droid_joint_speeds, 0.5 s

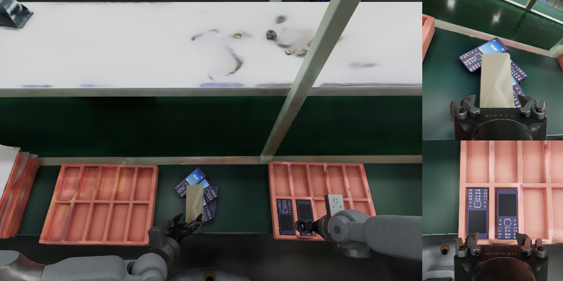R joints -106 -49 20 130 143 -3 20, 299 -336 109, 19 -1 -98, -4 -100 0, 70. L joints 28 -32 71 -126 -88 -22 -51, 353 71 49, 67 -32 -67, -7 -92 37, 83. Camera 155 3 1024, 47 -1 -88, -1 -100 1

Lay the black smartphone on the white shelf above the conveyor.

[0.00, 0.00, 0.00, 0.00, 0.00, 0.00, 0.00, 0.31, -0.02, -0.03, -0.02, 0.04, -0.04, 0.02, 0.02, 0.15]
